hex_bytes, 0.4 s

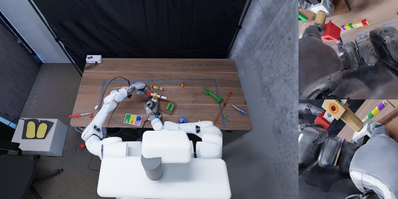R 13 1283 695, 45 0 89, 89 2 -45, 38, tips -54 -141 240, -51 -190 240, -25 -147 137, -3 -149 133, 15 -155 126. L -34 1208 717, 48 87 -12, 23 0 97, 25, tips -71 150 226, -72 185 227, -35 153 129, -16 156 127, 5 164 120. Camera 1321, -2 88 48, 100 2 0

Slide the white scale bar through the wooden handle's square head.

800800800800800800FFF8008008008008008008008008008008008008008008007A2801839800800800FFF800800800800800800800800800800800800800800800
